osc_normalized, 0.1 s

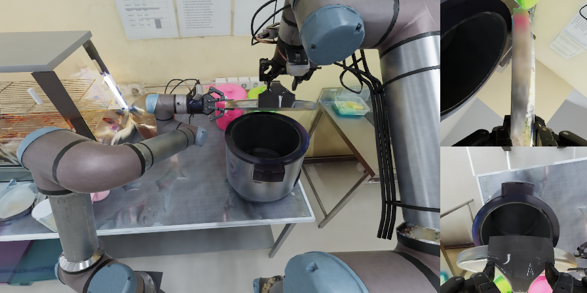R 453 -167 618, 36 -7 -93, 4 100 -6, 69. L 575 -25 470, 13 -99 -7, 61 2 79, 28. Camera -85 -9 916, 69 3 -72, 4 -100 0

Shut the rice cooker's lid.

[0.039, -0.004, -0.003, 0.000, 0.000, 0.000, -0.60, 0.000, 0.000, 0.000, 0.000, 0.000, 0.000, 0.99]
